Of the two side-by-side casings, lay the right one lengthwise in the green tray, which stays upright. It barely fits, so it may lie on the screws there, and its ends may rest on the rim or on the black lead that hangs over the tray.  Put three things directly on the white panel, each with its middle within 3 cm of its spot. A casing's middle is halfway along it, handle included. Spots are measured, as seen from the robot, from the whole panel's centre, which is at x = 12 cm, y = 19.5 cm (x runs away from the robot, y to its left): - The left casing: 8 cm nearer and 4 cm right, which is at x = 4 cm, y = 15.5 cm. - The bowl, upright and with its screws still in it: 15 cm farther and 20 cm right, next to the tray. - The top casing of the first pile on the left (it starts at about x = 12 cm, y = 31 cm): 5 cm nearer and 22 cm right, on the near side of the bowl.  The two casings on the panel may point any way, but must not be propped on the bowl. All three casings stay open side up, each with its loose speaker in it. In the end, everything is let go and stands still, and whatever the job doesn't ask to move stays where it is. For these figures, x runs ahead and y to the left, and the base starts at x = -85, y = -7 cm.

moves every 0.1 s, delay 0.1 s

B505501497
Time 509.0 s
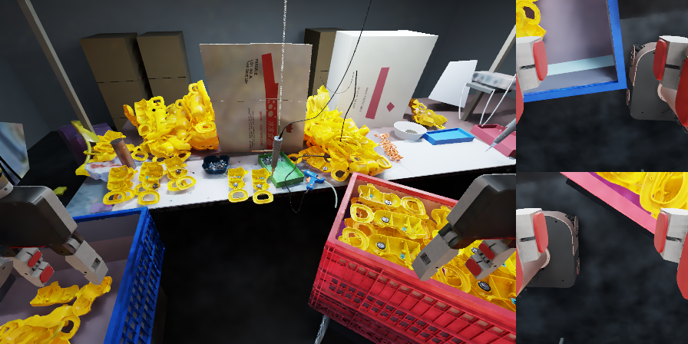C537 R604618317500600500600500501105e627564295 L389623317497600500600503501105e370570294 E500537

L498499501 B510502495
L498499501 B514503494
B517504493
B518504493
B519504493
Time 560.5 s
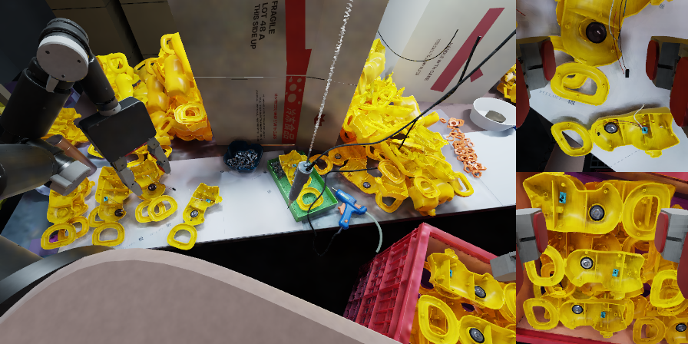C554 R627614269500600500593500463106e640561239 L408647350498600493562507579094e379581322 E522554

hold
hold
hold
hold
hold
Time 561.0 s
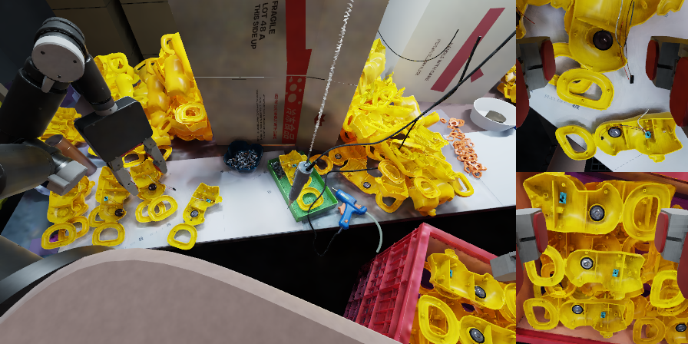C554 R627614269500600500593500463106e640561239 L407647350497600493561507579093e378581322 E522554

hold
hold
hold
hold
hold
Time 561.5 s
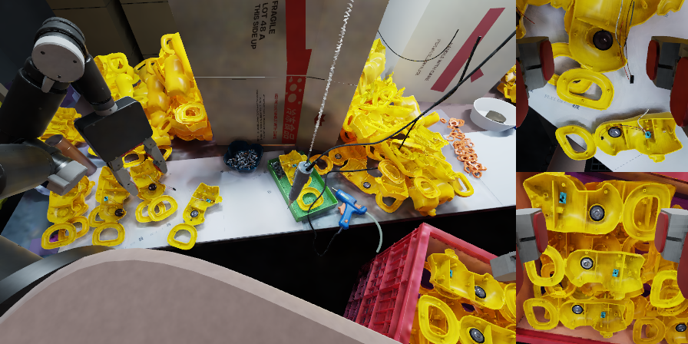C554 R627614269500600500593500463106e640561239 L407647350497600493561507579094e378581322 E522554

hold
hold
hold
hold
hold
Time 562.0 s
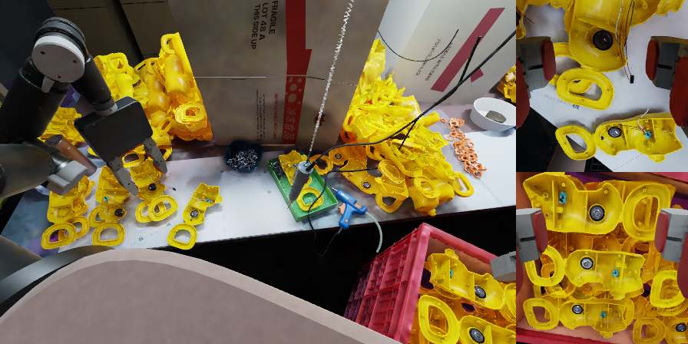C554 R627614269500600500593500463106e640561239 L407647350497600493561507579094e378581322 E522554

hold
hold
hold
L498505501501501500505
L497510502502501500506
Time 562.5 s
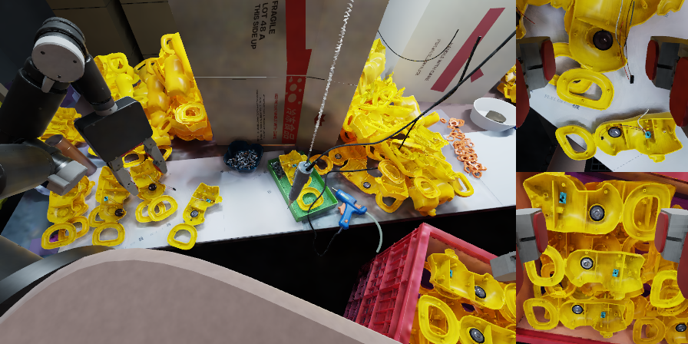C554 R627614269500600500593500463106e640561239 L407648350497600494562507578095e378581322 E522554

L496512501
L497513500
L498513500
L499513499500501500500
L499512499
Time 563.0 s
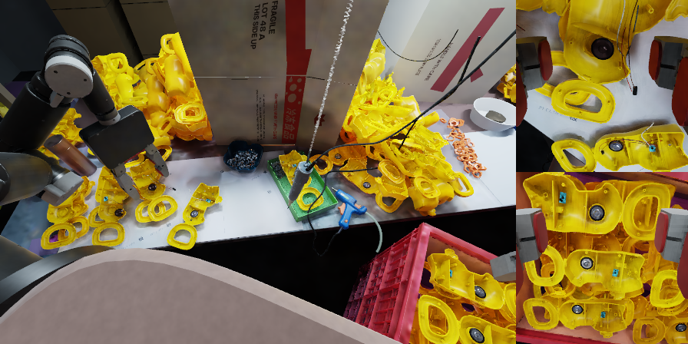C554 R627614269500600500593500463106e640561239 L406654350497600495562506578098e375585318 E522554

L499512499
L500513499
L500513499
L499508499500500500489
L499503500500500500489
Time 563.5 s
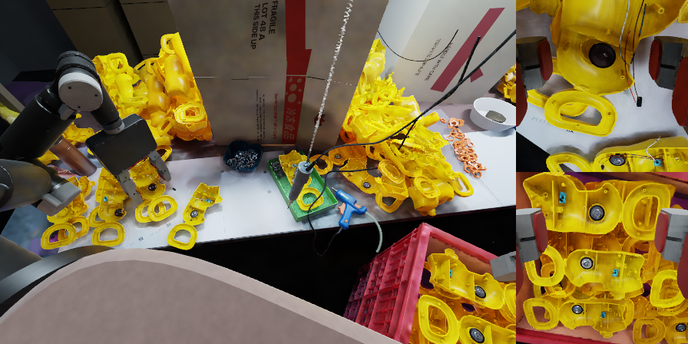C554 R627614269500600500593500463106e640561239 L405660350497600496562505578098e374588316 E522554

L500501500500500500488
L500501500500500500490
L500500500500500500494
L500500500500500500487
L501500500500500500480
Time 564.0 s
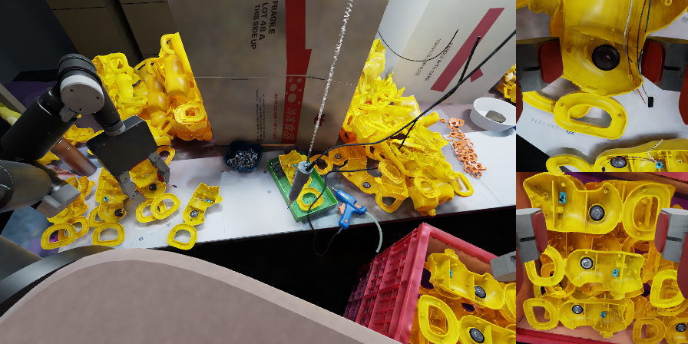C554 R627614269500600500593500463106e640561239 L405662350497600495562505578061e374589315 E522554

L501500500500500500480
L500499501500501500460
L500499500500500500460
L502482501500500500460e508497507
L504465502e512488515
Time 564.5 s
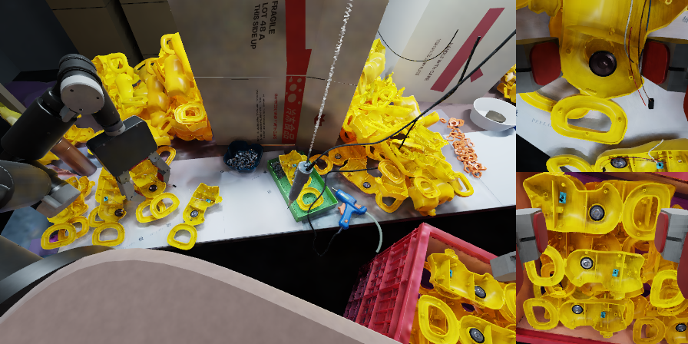C554 R627614269500600500593500463106e640561239 L405660349497600495562506578056e375588316 E522554

L509460505
L510461505
L510460505
L511461505
L507477505
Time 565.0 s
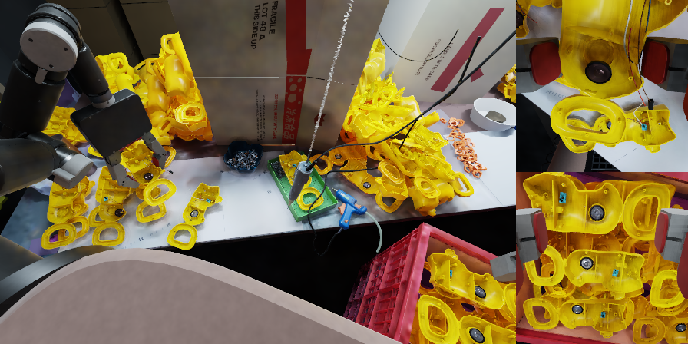C554 R627614269500600500593500463106e640561239 L408642350497600495562506578056e381579324 E522554

L503494503e498493502
hold
hold
hold
hold
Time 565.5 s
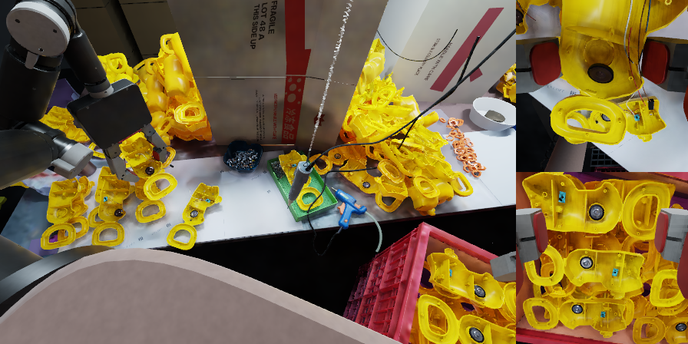C554 R627614269500600500593500463106e640561239 L410636352497600496563505578055e383575327 E522554

L507502499499501499490e503501501
L526510497497504498490e514504504
L549519494494508496490e528508506
L568524489493512495490e542510507
L581527485493515495490e552509506
L588528481494518496490e560506503
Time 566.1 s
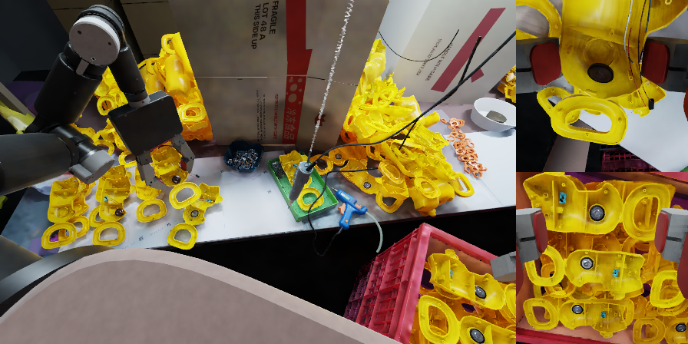C554 R627614269500600500593500463106e640561239 L434645348502599486573508568055e397578329 E522554

L587525478497520498490e563502499
L582522477500520499490e562498494
L573517479502519499490e556495490
L561511483504517499490e548493488
L545506488505513500490e535493489
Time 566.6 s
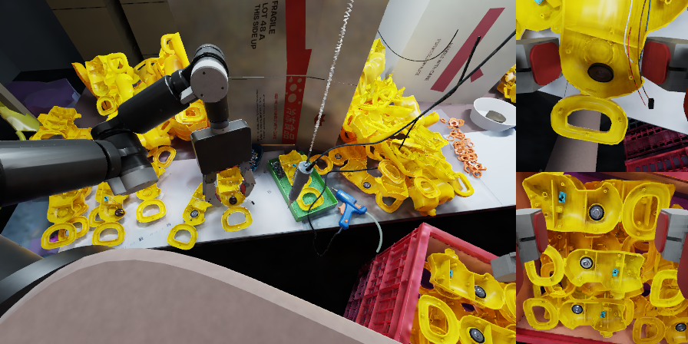C554 R627614268500600500593500463106e640561239 L478657337500599484592506538056e427578327 E522554

L526503493503507500490e521495493
L509501498e507499497
hold
hold
hold
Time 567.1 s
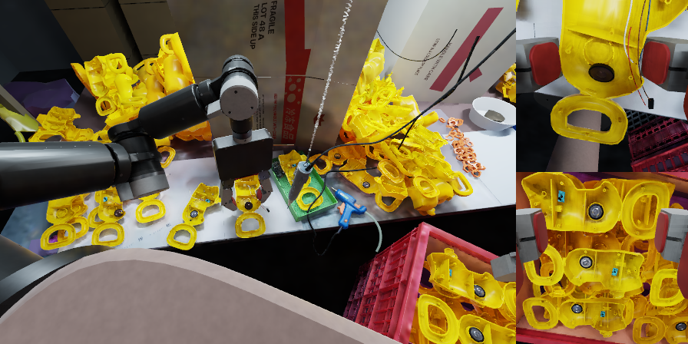C554 R627614268500600500593500463106e640561239 L487659335499599488596504529056e436577324 E522554

hold
L500504499
L500508499
L499509500
L499510500
L499510499
L499510499
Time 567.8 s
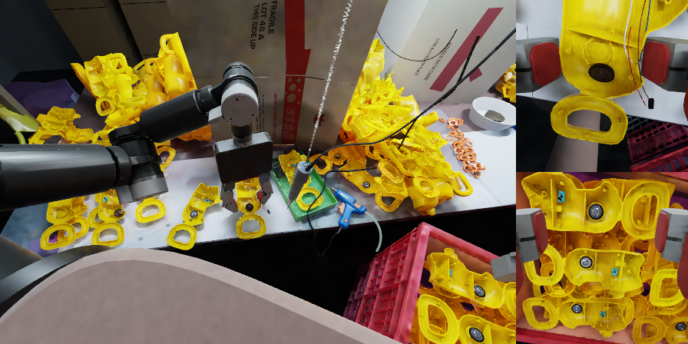C554 R627614268500600500593500463106e640561239 L488662335500599488596504529056e435579324 E522554

L500510500
L500509499
L499505500501501500514e502508495
L499501500500501500514e503506495
L501500499499500500530
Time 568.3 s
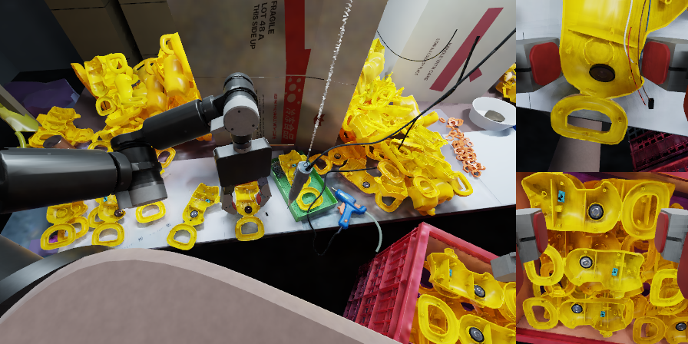C554 R627614268500600500593500463106e640561239 L487667335499599489596504528056e435582322 E522554

L500499500500500500523
L499499500500500500517
L500500500500500500514
L500491501
L500482501
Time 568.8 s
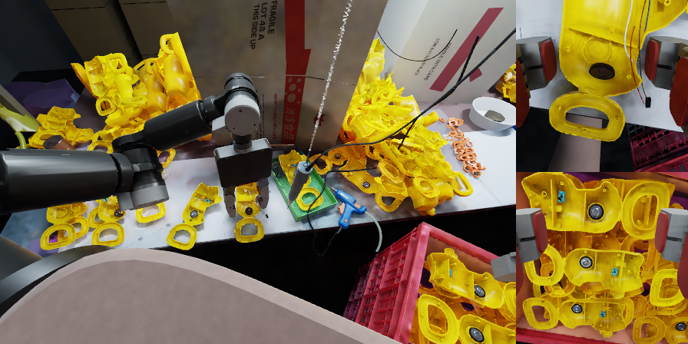C554 R627614268500600500593500463106e640561239 L487666335499599488596504528090e436581322 E522554

L501470502
L501461503
L501458504501500500511
L501458504501500500509
L502476502
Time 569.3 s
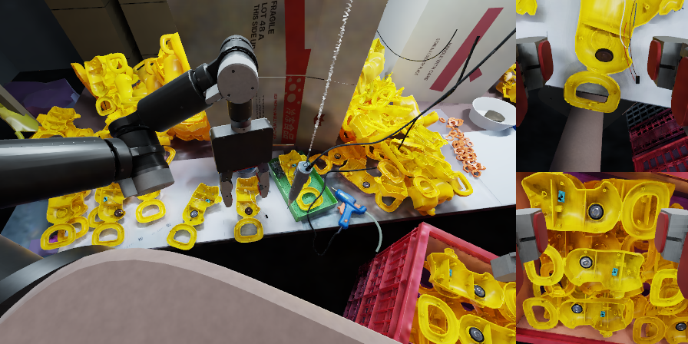C554 R627614268500600500593500463106e640561239 L486648336498599489596505528097e438573324 E522554

L501494501
hold
hold
hold
hold
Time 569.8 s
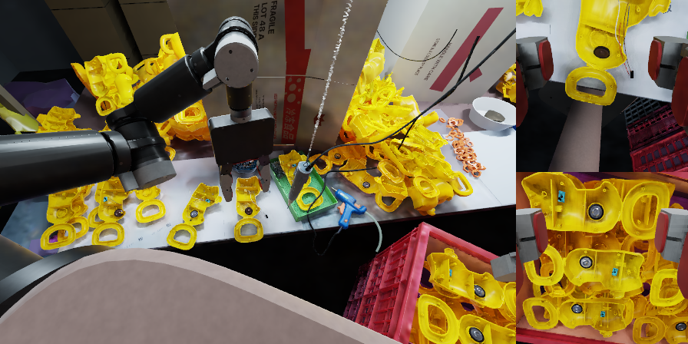C554 R627614268500600500593500463106e640561239 L487644337499599489596504528097e440569325 E522554

hold
hold
hold
hold
hold
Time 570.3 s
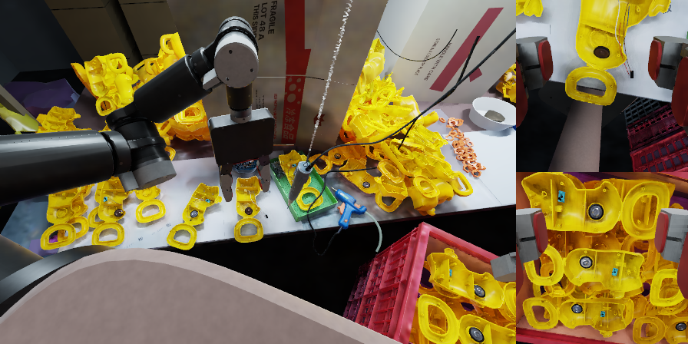C554 R627614268500600500593500463106e640561239 L487644337499599489596504528097e440569325 E522554

hold
hold
hold
hold
hold
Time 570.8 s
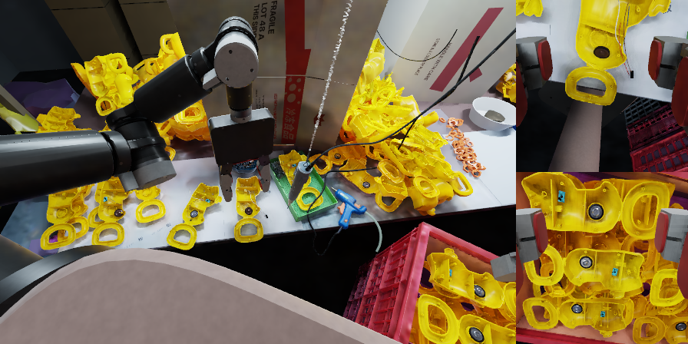C554 R627614268500600500593500463106e640561239 L487644337499599489596504528098e440569325 E522554

hold
hold
hold
hold
hold
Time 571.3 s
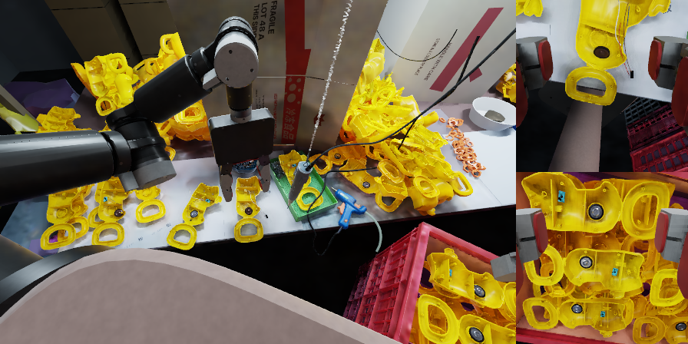C554 R627614268500600500593500463106e640561239 L487644337499599489596504528098e440569325 E522554

hold
hold
hold
hold
hold
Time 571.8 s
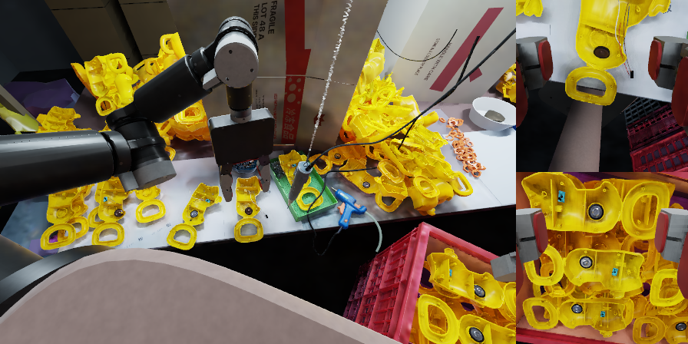C554 R627614268500600500593500463106e640561239 L487644337499599489596504528098e440569325 E522554

hold
hold
hold
hold
hold
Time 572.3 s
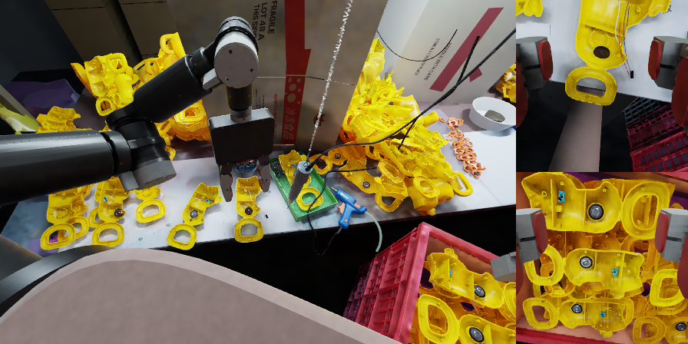C554 R627614268500600500593500463106e640561239 L487644337499599489596504528098e440569325 E522554

done
